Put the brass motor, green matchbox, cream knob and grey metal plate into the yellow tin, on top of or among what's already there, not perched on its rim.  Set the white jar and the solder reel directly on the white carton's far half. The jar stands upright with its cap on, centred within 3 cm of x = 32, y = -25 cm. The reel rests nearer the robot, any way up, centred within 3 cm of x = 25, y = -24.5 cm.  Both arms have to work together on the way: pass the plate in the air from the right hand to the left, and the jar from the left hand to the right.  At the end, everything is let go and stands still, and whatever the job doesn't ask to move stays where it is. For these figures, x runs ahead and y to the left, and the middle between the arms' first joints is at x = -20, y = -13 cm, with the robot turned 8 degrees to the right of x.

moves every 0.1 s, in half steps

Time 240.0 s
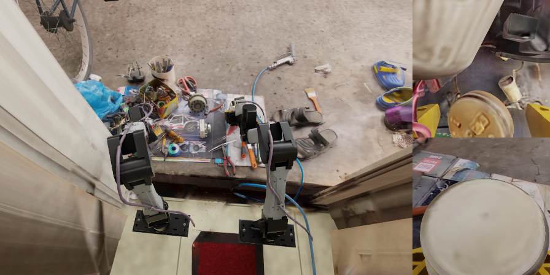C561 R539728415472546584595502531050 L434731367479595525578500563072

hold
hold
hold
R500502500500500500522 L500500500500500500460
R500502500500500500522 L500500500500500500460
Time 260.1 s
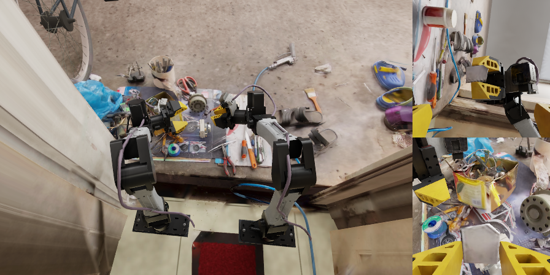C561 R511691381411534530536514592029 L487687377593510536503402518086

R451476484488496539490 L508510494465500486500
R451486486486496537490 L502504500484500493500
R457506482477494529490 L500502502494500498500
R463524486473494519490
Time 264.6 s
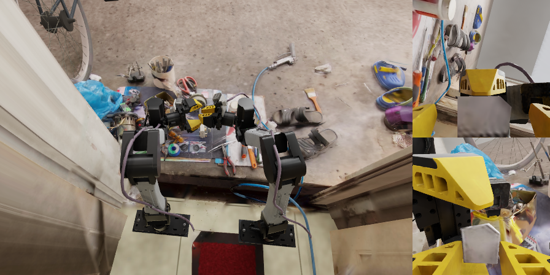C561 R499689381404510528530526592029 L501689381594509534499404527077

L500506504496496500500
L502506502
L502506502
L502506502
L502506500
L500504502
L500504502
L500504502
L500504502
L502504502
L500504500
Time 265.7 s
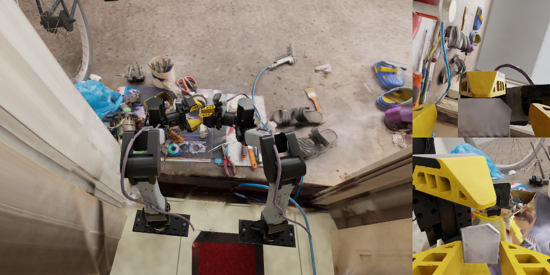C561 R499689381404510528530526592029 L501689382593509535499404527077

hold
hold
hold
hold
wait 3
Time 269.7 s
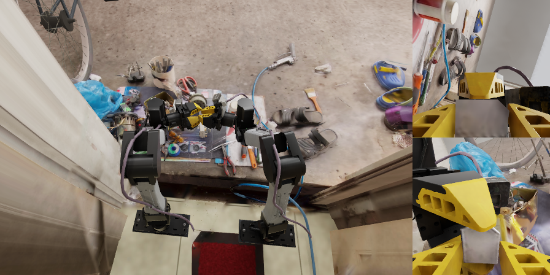C561 R498690381404511527529527592029 L501690382593510537499404529041

R500494500502500500517
R500494500502500500514
R500496500 L492494506
R500496498 L488494507
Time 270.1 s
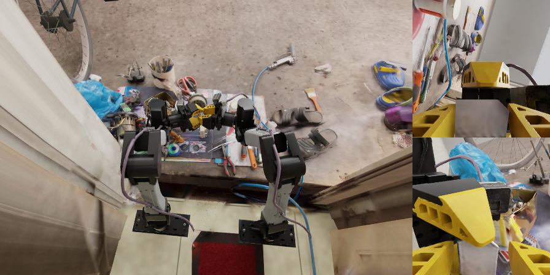C561 R499690381404510528529526592044 L503691381593510535499405530041

R500496500 L492494506
R525494487498504498500 L468492497502498504490
R551492474496506494500 L443490489500496508490
R520500457489516486500 L428476491509494522490
R484514455485526481500 L424470502514492533490
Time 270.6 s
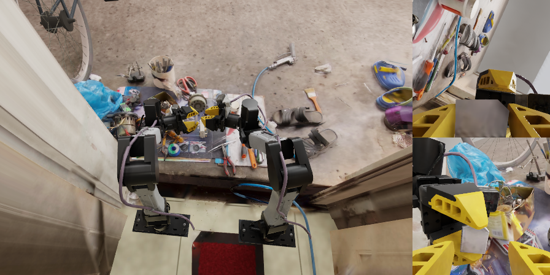C561 R502686377406514532535528589044 L496692377592520534502411546041

R468524467487524483500 L442472511528494533490
R451534472485528481507 L443472527538494542490
R449546480479534477507 L438468535530492547490
R457544482479530481500 L444464537530492543490
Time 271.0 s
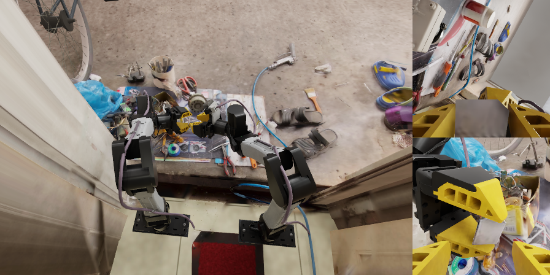C561 R491688371412525540546529584050 L489692377587535536515413548041

R457542484479534481507 L438464545532492545490
R457548486475540477507 L438472543520490547490
R463544486477534481500 L442474541518492541490
R462536492481538481507 L440480549514490543490
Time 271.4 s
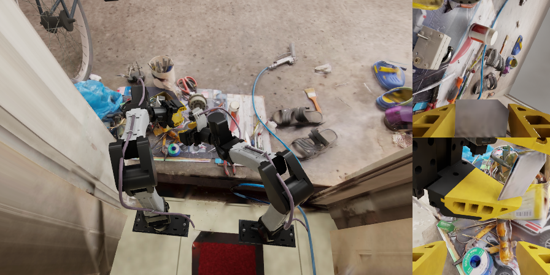C561 R482695365421540547560531574058 L483688381578549540530415544041

R458530500483542481507 L436490551508488546490
R460524500487536485500 L442496547506488538490
R460540502485538483506 L440500549504488540490
R464570504477542477506 L436500551498486544490
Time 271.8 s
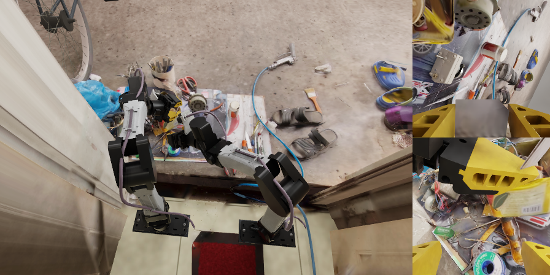C561 R474696363433549556573529562066 L477687385566562543542423547041

R470572501479534479500 L444498549502488538490
R480580503481536481500 L444500551502488542490
R488586505481540479500 L442502551498488544490
R492580504483534481500 L448502548498490538490
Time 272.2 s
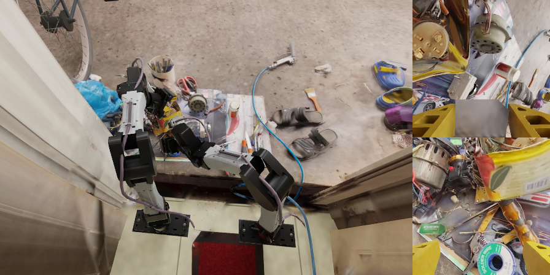C561 R469706361447561559584526548068 L470687392551574544552433552041

R500584502487524487500 L448504552498490542490
R510582508494516494500 L444508555496488548490
R510568506496510496500 L441514563495486554490
R516566495492506490500 L437520565495484556490
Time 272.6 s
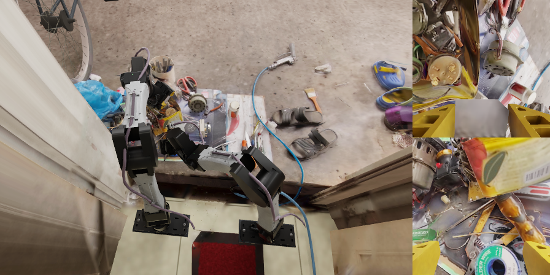C561 R468711363451560563587526542068 L465688399533584543562447557041

R518560491489504488500 L435530561493482558490
R514554491490504490500 L437538557493480558490
R514554491492504490500 L444546545491480556490
R514554491491504488500 L449546532492480550490
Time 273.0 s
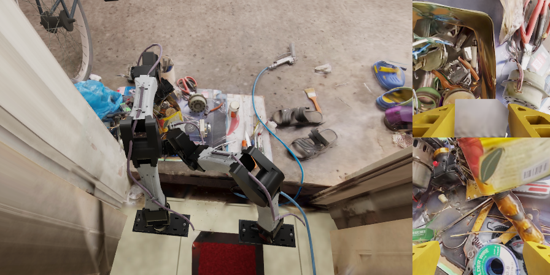C561 R468712363452561563587526541068 L461695406508591540571467562041

R514554491491502488500 L455538524494482544490
R514554489490502490500 L461528518497484532490
R512552489490502490500 L465524518501488524490
R512552489490502490500 L471524513501490516490
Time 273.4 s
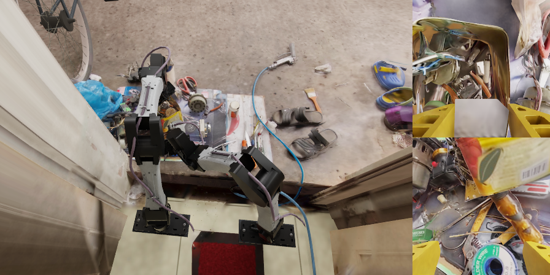C561 R468712363452561564588526541068 L458698408494592539572477566041

R512552489492502490500 L476532505499492512490
R512552489491502488500 L480534503496494510490
R512552489489502488500 L482532503496494508490
R512552489490500490500 L484528505498494508490
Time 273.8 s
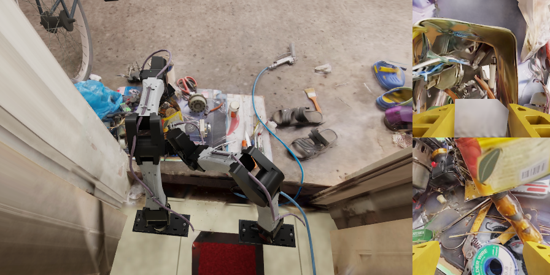C561 R468712363453561564588526540068 L458702408491592539571479567041

R512552489490500490500 L484526505498494508490
R512552489492500490500 L484520503496496508490
R512552489492500490500 L484514505498496506490
R512552489490500490500 L484512507498496506490
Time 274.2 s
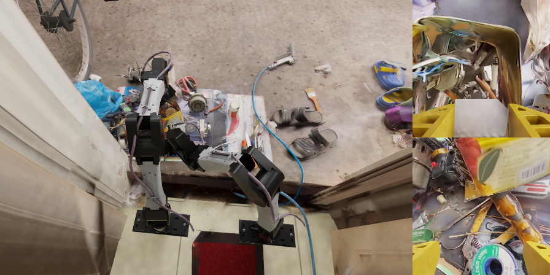C561 R468712363453561564588526540068 L458703408491592538571479567041

R511554487489500488500 L484512505498496506490
R511552487490500490500 L484512507498496506490
R512552489490500490500 L484512507498496506490
R512552489490500490500 L484512507498496506490
R512552489490500490500 L484512507498496506490
R511552487490500490500 L484512507498496506490
R511552487490500490500 L486510507
R512546489492500490500 L488502507
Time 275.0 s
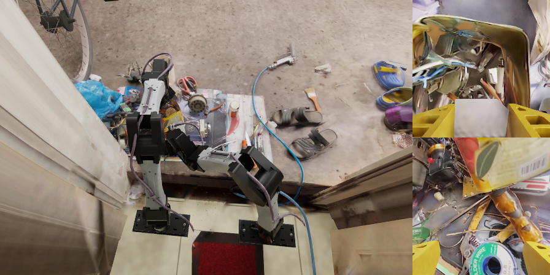C561 R468714363453562563588526540068 L457705408488593536571482568041

R510540490492500492500 L492494506
R510540490492500492500 L494492506
R510538490492500492500 L496492506
R510540490492500492500 L496492506
R510538490492500492500 L496492506
R510538490492500492500 L496492506
R510538492492500492500 L496492506
R510538490492500492500 L498492506
R510538490492500492500 L498492506
R508538490492500492500 L498492504
R510538492492500492500 L498494504
R510538492494500492500 L500494504
R508538492494500492500 L500494504
R510538490492500492500 L500494504
R508538490494500492500 L500494504
R508536492494500492500 L500494504
R510536492494500492500 L498494504
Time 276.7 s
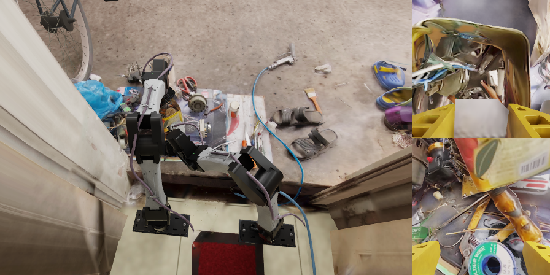C561 R468714363453562563588525540068 L456705408488592537571482568041

R503540488492500492500 L498498504
R499542486492500492500 L500504502
R495544484492500490500 L500508500498500500490
R493542482492500490500 L500512498
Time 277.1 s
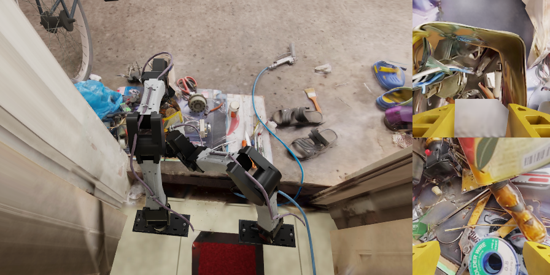C561 R468716361454564562588525540068 L456705409488592538571482568041

R495540486494502492500 L500516496
R498536494496502494500 L500516496494500500490
R502536498496502492500 L500518496
R502534498496502494500 L500518496
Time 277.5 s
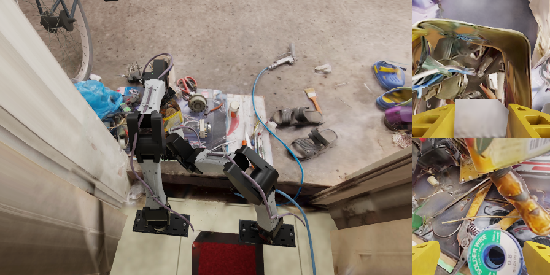C561 R468720360455566560589523540068 L456707409487592536571483568041

R502532498496502494500 L500516496
R502534498496502494500 L500514496496500500490
R504536498494502492500 L500518496
R502536498494502492500 L500520494494500498490
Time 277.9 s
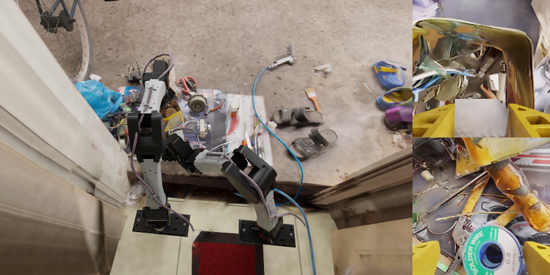C561 R468722360456567560589522540068 L456708409487593536571483569041

R502534498496502494500 L500520494494500498490
R504536498494502492500 L500520494494500498490
R504542496494502492500 L502518494494500498490
R504544496494502492500 L502516496
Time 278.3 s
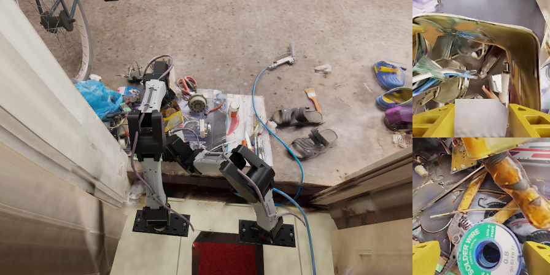C561 R468725360458569559590521539068 L456710409487593534571484569041

R502532496494502494500 L502518494494500498490
R502522498496502496500 L502520494494500498490
R500518498 L502522494494500498490
R500518498 L502528494492500498490
R500518498 L502534494490500498490
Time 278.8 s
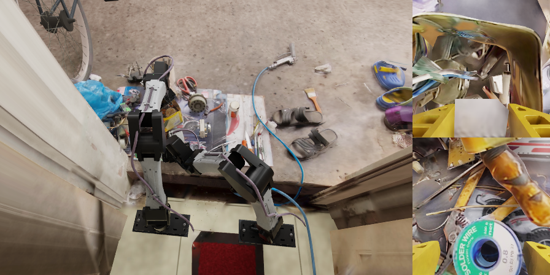C561 R469726359458569559590521539068 L456710409487593534571485569041

R500518498 L504538492490500498490
R500500500500500500500 L500500500500500500490
R500500500 L500500500
hold
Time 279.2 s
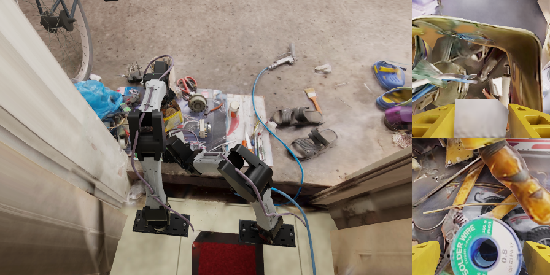C561 R469727359459570558590521538068 L456710409487593534571485569041

hold
R500496500500500500460 L500502500500500500514
R500496500500500500460 L500502500500500500510
R498496500500500500460 L500502500500500500508
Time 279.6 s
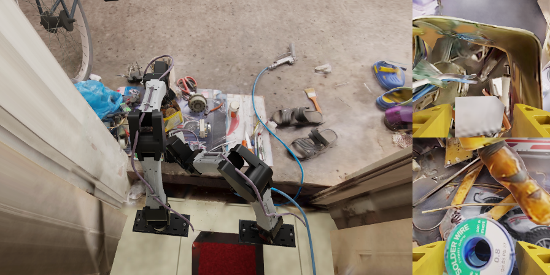C561 R469727359459570559590521538055 L456710410487593534571485569051

R498496500500500500460
R498496500500500502460
hold
R496468500502500504490 L502474496502500500500
R494438504504500508490 L502444496506500500500
R503404512506510508490 L504422490508506500500
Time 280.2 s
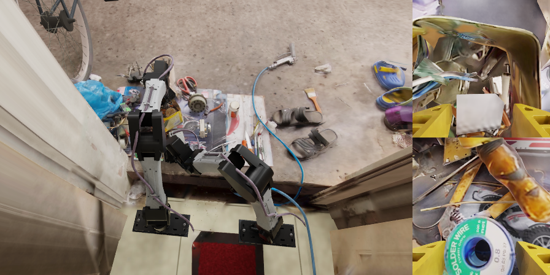C561 R470727359461572558591520537055 L456709409487593533571485569050

R511372520506522510490 L505404488510512502500
R528364537511532516490 L507412484510524502500
R544374546513538517490 L510418490512534501500
R558404545511538512490 L511434487510540500500
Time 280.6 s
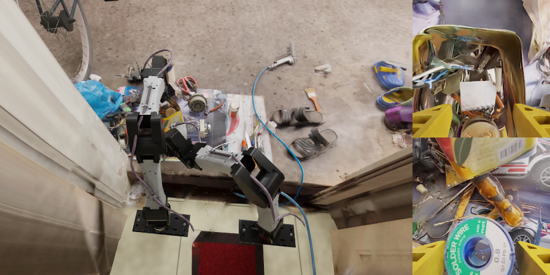C561 R474713361467571563594521527055 L457701408488592536577485563050

R574430551508540508490 L511448483506542500500
R585440558508544508490 L509456480504544500500
R585442556508542508490 L509460476504544500500
R585446552508542508490 L513464471502544498500
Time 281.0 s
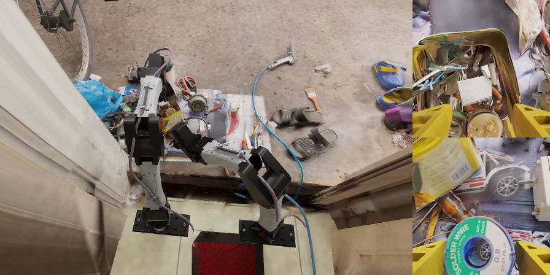C561 R486711367480571567598520508055 L457698407493592539587486548050

R587450552508542508490 L514468467502546498500
R584452550508540508490 L514472467502544498500
R588456550508540508490 L514474467502546498492
R588458550510540506490 L514472467502546498492
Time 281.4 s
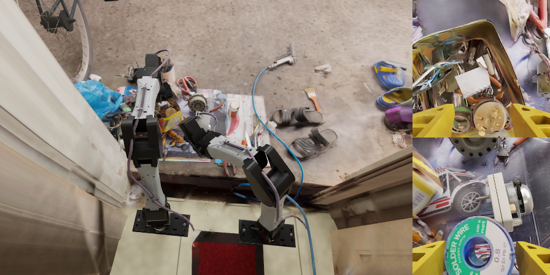C561 R498710373493571570598519490055 L458696405501592540594486531045

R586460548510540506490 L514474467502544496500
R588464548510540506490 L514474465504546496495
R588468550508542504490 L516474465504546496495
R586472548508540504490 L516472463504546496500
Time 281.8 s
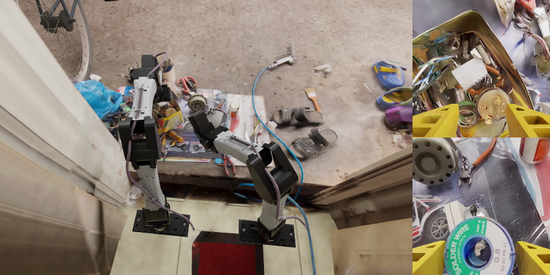C561 R511709379506571570594520472055 L459696402508592538598486513039

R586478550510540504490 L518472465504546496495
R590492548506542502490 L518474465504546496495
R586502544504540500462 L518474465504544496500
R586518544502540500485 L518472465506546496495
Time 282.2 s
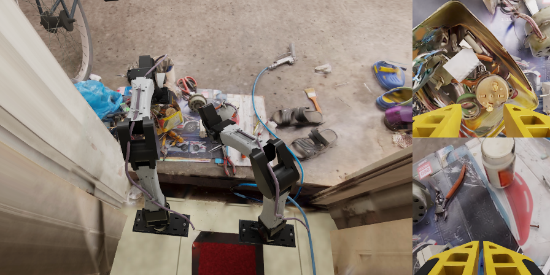C561 R523708386519569570586522455001 L460696399515593534599486494033

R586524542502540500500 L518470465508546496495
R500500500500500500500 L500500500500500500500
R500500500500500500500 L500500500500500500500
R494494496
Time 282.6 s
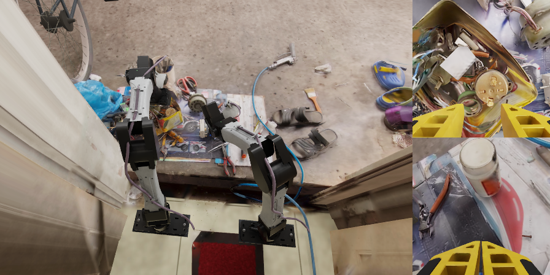C561 R527711388524569568583522448000 L460695398517593534598487488030

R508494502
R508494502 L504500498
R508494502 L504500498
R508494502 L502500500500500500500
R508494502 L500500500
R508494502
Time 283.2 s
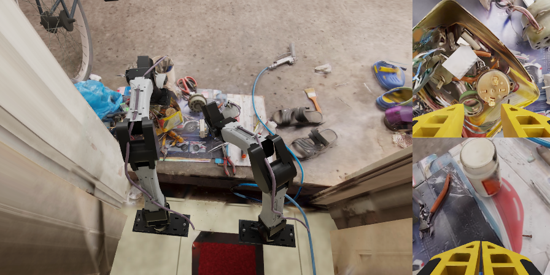C561 R527711388524569568583522448000 L459695398516593534598487488030

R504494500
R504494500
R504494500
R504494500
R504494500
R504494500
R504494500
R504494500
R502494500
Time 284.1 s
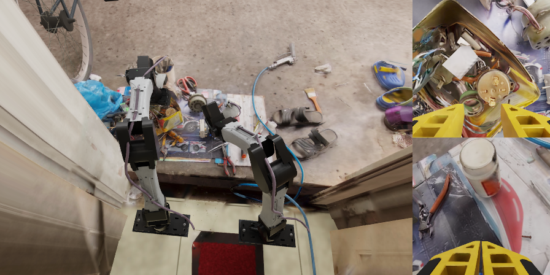C561 R527711388524569568583522448000 L459695398516593534598488488030

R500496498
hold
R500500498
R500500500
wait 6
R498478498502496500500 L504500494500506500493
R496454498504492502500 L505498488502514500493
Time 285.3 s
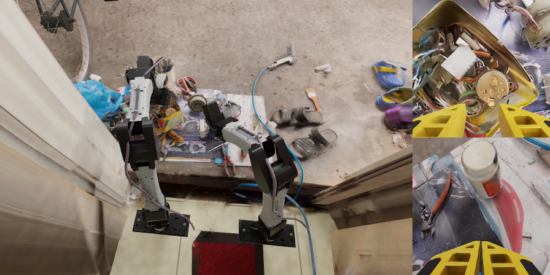C561 R527709388523569569583523449000 L460695398517593534598487487025

R494452496498480496500 L509500484502520500500
R492462494490468490500 L509500478502524500500
R486476497481458485500 L509498474502524500500
R480478499479452485500 L507492472502524500500
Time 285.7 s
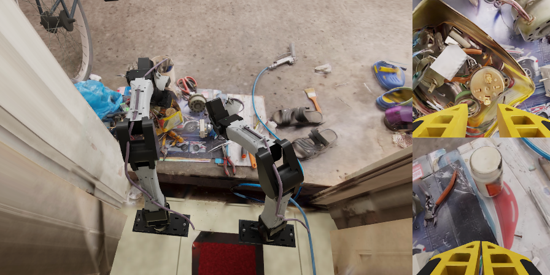C561 R528705386517573566591515460000 L462697397521593532596486477023

R474474501481450485500 L507488470504524502500
R472472501481450487500 L505484468504524502500
R470476501481450485500 L504480466506526500500
R470480503481450487500 L505478468506526500500
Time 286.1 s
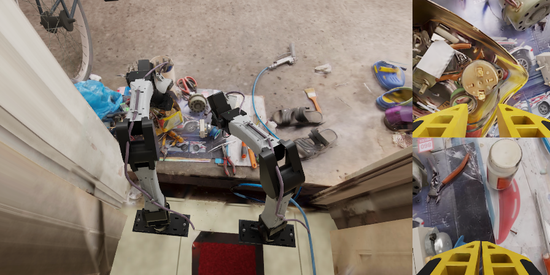C561 R525702385508580560598504481000 L463698394525592529593485466023

R468488503479448485500 L505476468508526500500
R468498501477448485500 L505478468508526500500
R466512504475448485514 L504480466506524500500
R466528502473450483511 L504480466506524500500
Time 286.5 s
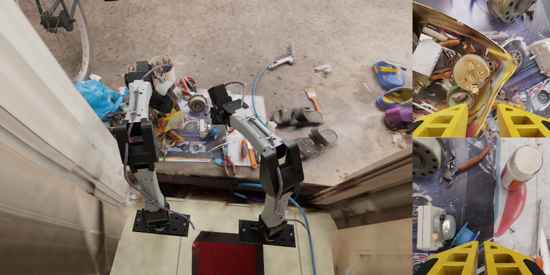C561 R522699384501586552600495506008 L464697391529592527588485455023

R466536502473450483522 L505482470506524500500
R466536502473450483514 L503484472506526500500
R468538501473450485521 L503484474506526500500
R470540503473450485515 L503486476506526500500
